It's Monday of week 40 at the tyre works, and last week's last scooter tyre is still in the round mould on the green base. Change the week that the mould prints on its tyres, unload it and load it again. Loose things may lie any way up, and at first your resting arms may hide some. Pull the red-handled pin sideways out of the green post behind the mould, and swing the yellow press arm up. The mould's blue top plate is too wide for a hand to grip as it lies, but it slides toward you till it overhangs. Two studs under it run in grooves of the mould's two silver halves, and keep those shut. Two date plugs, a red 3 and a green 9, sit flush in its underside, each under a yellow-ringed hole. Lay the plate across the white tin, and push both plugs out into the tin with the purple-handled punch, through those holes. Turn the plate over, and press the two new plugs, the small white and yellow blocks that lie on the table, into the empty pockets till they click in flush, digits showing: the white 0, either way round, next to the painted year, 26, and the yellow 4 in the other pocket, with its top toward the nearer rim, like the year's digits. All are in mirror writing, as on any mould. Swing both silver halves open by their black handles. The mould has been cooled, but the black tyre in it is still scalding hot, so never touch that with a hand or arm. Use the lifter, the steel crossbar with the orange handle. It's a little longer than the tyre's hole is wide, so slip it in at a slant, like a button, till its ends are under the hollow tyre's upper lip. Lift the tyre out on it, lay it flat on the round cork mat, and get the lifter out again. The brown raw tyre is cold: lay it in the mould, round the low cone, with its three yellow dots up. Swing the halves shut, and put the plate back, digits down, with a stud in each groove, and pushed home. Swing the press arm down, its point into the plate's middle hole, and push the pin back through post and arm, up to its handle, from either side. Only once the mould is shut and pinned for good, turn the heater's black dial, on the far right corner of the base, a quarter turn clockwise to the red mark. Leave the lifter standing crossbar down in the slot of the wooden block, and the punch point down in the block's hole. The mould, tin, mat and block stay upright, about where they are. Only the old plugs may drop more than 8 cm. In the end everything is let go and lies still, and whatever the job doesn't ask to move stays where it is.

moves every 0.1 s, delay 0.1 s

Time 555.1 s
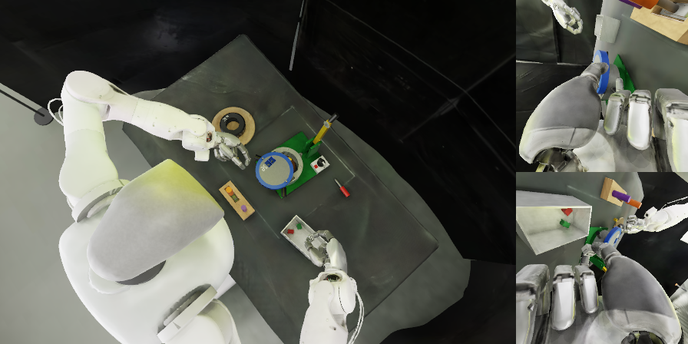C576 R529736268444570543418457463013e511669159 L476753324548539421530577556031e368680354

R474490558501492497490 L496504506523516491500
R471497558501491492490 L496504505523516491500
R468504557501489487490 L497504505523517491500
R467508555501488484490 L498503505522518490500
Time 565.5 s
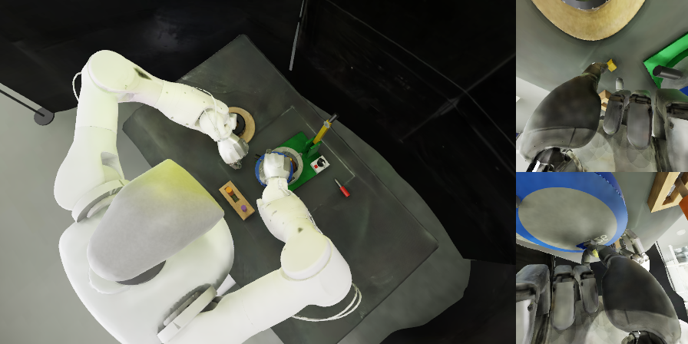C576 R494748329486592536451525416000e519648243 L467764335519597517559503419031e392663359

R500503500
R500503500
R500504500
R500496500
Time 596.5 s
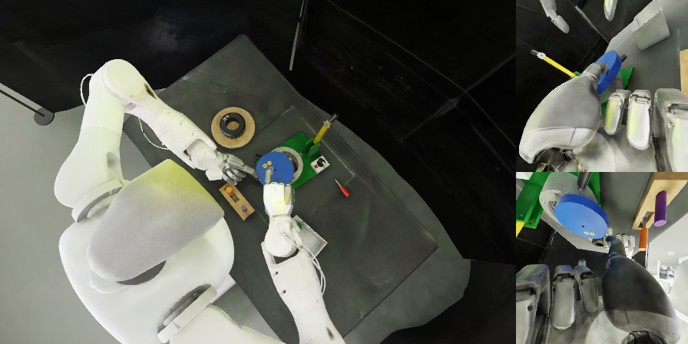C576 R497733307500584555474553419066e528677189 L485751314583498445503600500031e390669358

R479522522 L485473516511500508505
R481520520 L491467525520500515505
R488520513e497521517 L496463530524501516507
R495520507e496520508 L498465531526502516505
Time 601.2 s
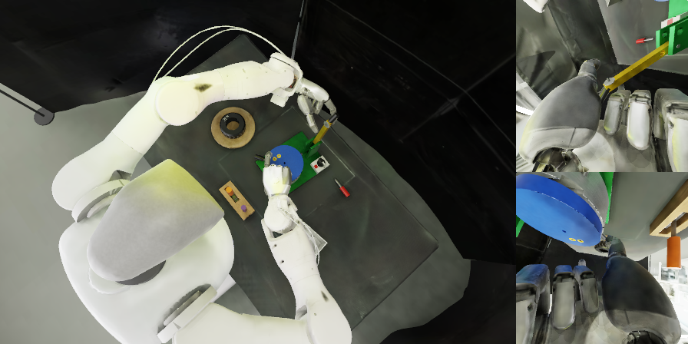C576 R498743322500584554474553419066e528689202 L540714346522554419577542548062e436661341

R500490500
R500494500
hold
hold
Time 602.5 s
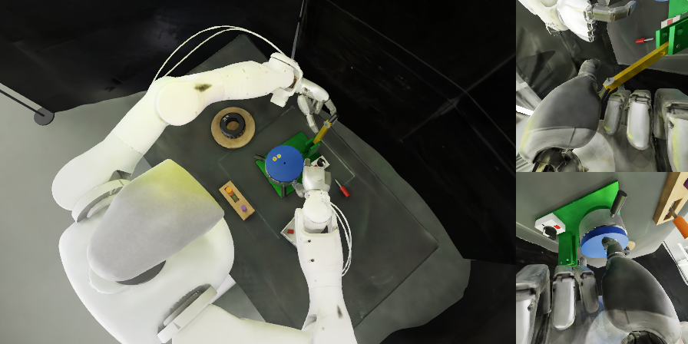C576 R532744313487596525439512422049e529682198 L540714346522554419577542548062e436661341

R556524487491513501493
R555526489493513498500
R551528489494512497494
R548528490495511496500
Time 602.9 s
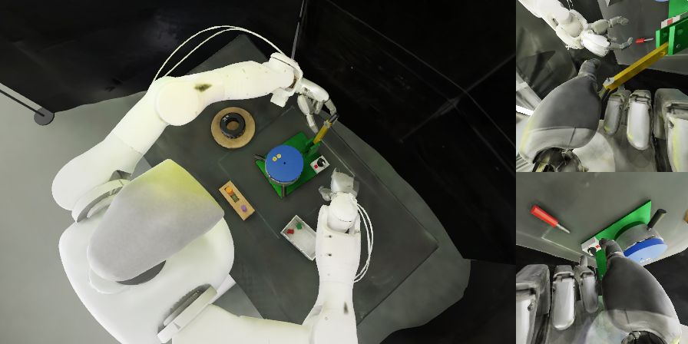C576 R556755308492598516424504435039e529683202 L540714346522554419577542548062e436661341

R540524492496508496495
R533520494497507497500
R523514496498505498500
R514510498498503499500
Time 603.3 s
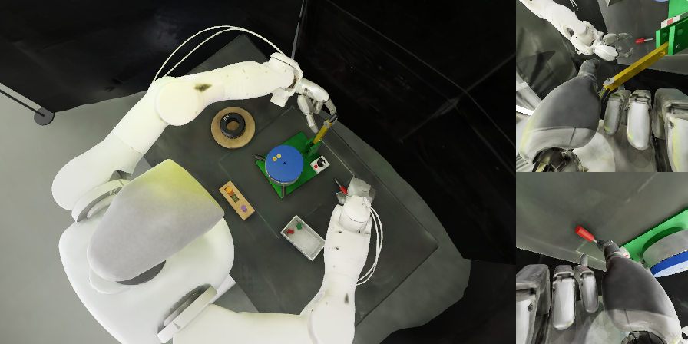C576 R571763304498599511418505443034e529686207 L540714346522554419577542548062e436661341

R507505499
hold
hold
hold
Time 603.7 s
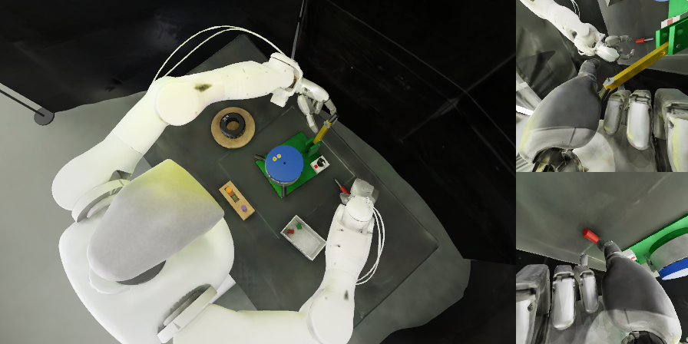C576 R573764304498599511417504444034e528687209 L540714346522554419577542548062e434659342

L491498494
L483497488
L475496485
L471498482
L471502481
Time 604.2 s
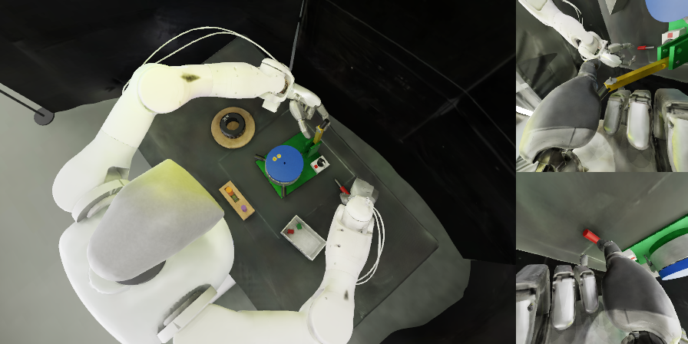C576 R573764304498599510417504444034e528687209 L531713339521554419577542548062e426651346

L471506481
L472511482
L473514483
L475519484
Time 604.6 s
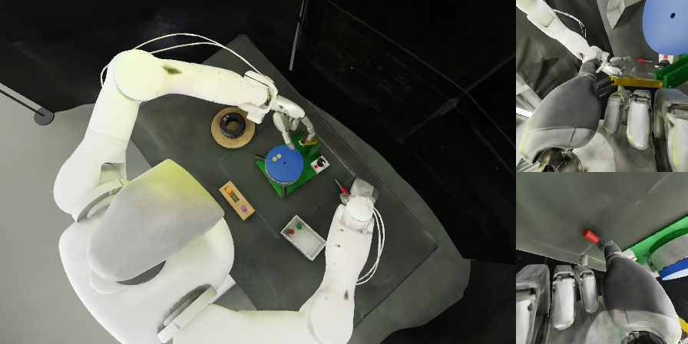C576 R573764304498599510417504444034e528687209 L519718331522555419577542549062e417646350

L478522485
L481526487
L483527488
L487523491
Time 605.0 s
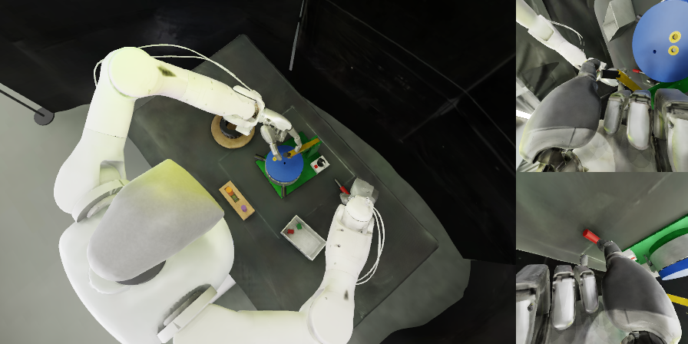C576 R573764304498599510417504444034e528687209 L510728326522555419577542549062e414648352

L491519494
L494516496
L495516496
L497514497
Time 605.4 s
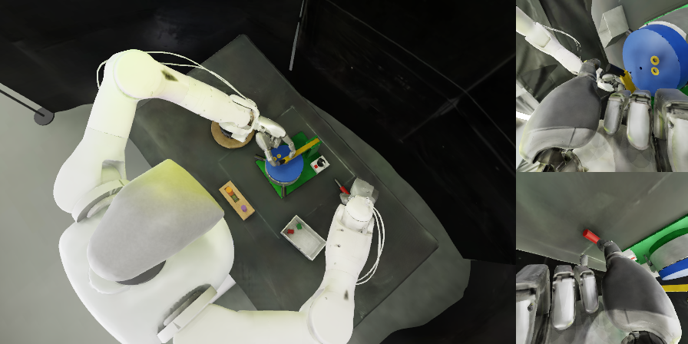C576 R573764304498599510417504444034e528687209 L508735324522554419577542549062e414652353

L497512498
L498509499
L499507499
L499506499
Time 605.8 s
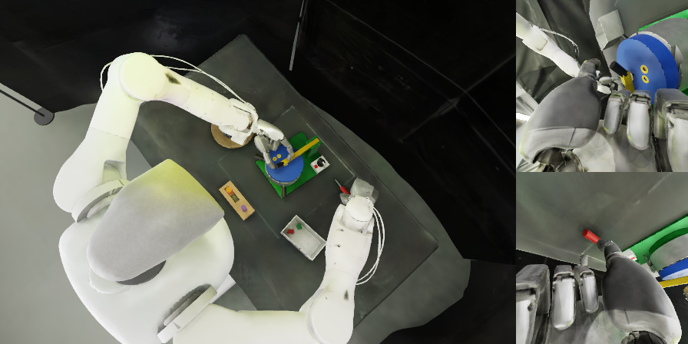C576 R573764304498599510417504444034e528687209 L507739323522554419577542549062e415654353

L499506499
L500503499
L500502499
L499502499
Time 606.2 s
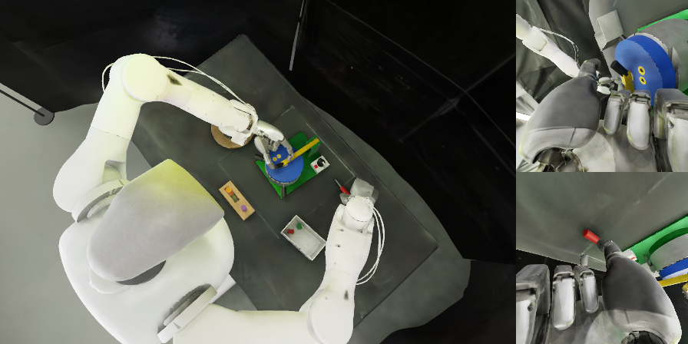C576 R573764304498599510417504444034e528688210 L507740323522554419577541548062e416655353

L499502500
L499502500
L499502499
L499502500
L499502500
L499502499
L499502500
L499502500
L499502499
L499502499
R499508501 L499502500
R499516501 L499502500
R498520501 L499502500
R498520501 L499502500
R498517501500501500495 L499502499
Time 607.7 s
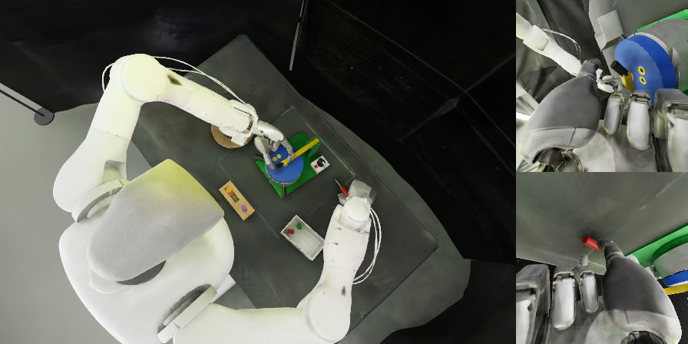C576 R572772305498599511417504444034e527690212 L507740323522554419577541548062e416655353

R498514501500501500495 L499502499
R499508502500500500485 L499502500
R498503503500500500488 L499502500
R499501502 L499502500
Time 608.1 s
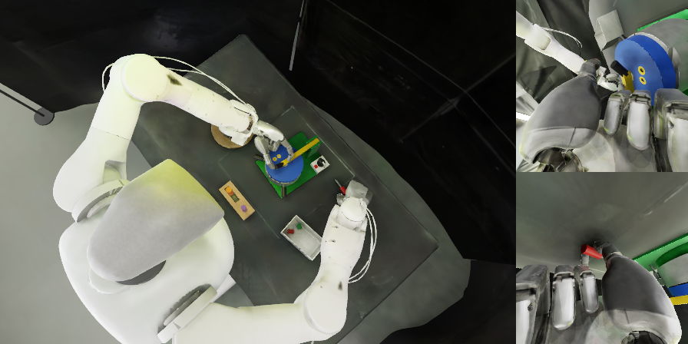C576 R572776305498599511417505445015e526692214 L507740323522554419577541548062e416655353

L499502500
R500500500500500500485 L499502499
R500500500500500500485 L499502499
R500500500500500500489 L499502500
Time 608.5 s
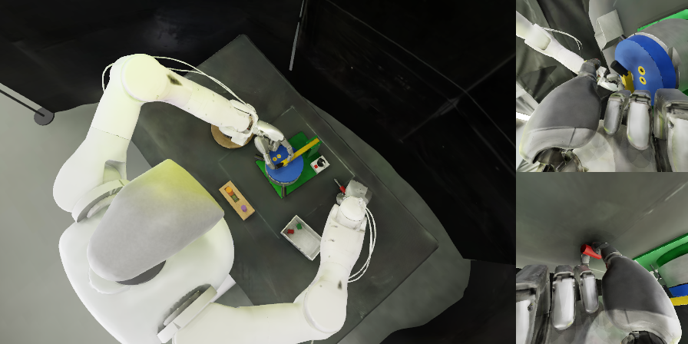C576 R572776306499599511417505445014e527692214 L507740323522554419577541548062e415654353

R500500500500500500489 L499502500
R500500500500500500489 L499502500
L499502500
L499502499
L499502499
L499502500
L499502500
L499502500
L499502500
L499502500
L499502499
L499502499
L499502500
L499502500
L499502500
R499488501 L499492500
R498476502501500501490 L499482500
R487466510503501510490 L514478511506499503500
R474462517505502518490 L527480521511498506500
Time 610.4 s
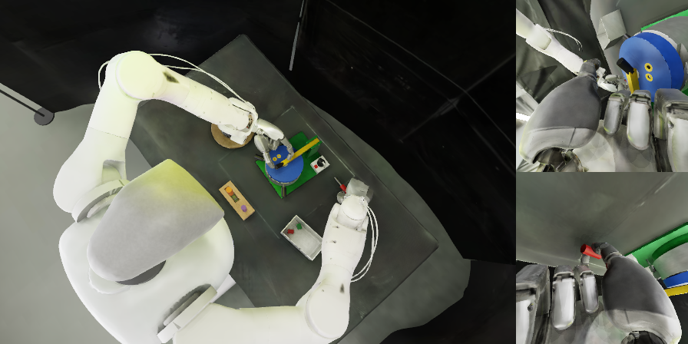C576 R568767307492599512416500445013e528689212 L509735325521558421575542551062e416651351

R466461525506502515490 L536481527514497507500
R464464529505501510490 L540482531516496508500
R469473528503500498490 L539483529515497508500
R475480526501499488490 L537485527514497508500
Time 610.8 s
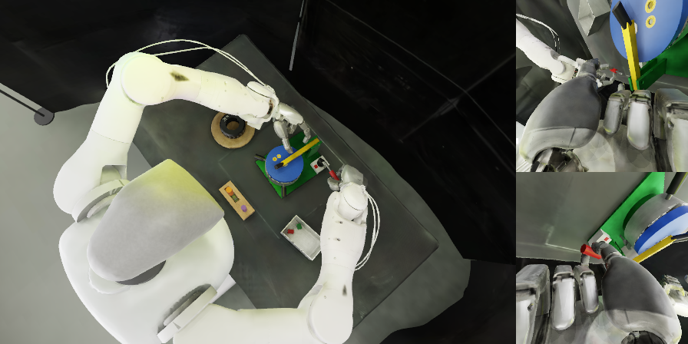C576 R554753319480596519416494446013e528687212 L525727338517576437568537563062e425645345

R482487519500498488490 L529489521511497506500
R488491513500499491490 L523491515509498504500
R494496506500500496490 L517494511506499504500
R498498502 L513495508505499503500
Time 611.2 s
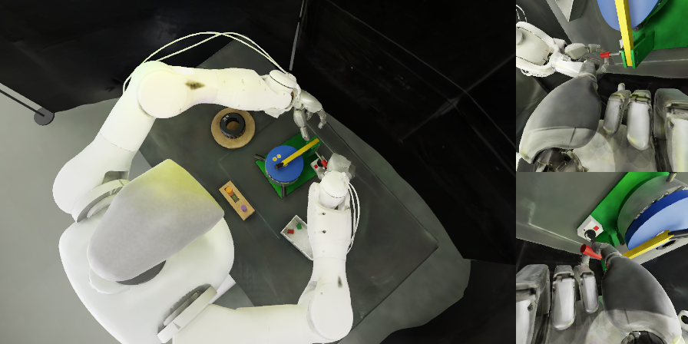C576 R549749325493598519417505445013e528686214 L535723346513585449563532571062e434645339

L506498504503499502500
hold
hold
hold
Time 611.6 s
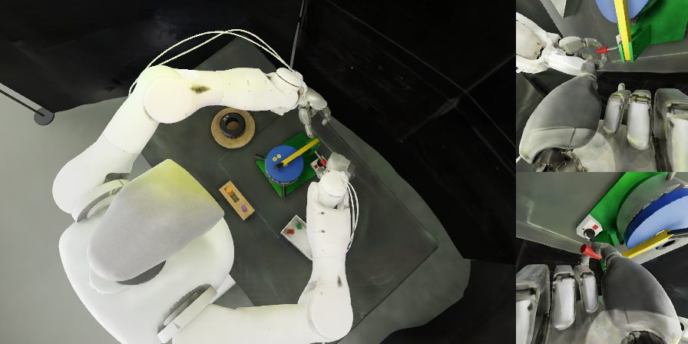C576 R549749325493598519417505445013e528686215 L537722347512587452562531572062e436646337

R499500502499501499490
R497500505
R496500506
R496500505
R496500506
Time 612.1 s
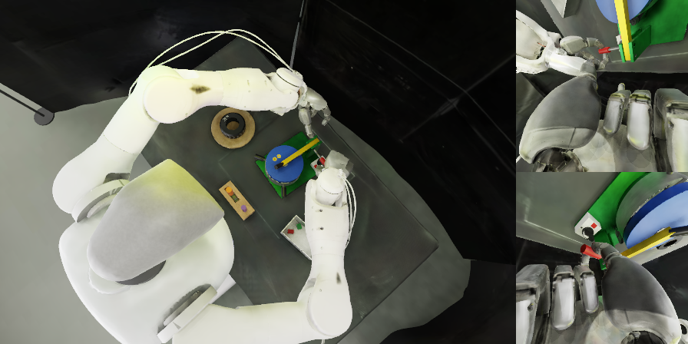C576 R547749327494598518416505445013e528686217 L537722347512587452562531572062e436646337

R496500506
R496500506
R495500507
R495499507
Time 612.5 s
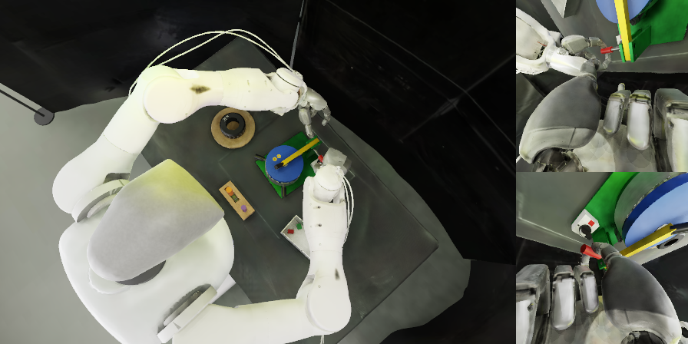C576 R546749329494598518416505446013e528686219 L537722347512587452562531572062e436646337

R495499506
R495500505
R496500505
R496500505
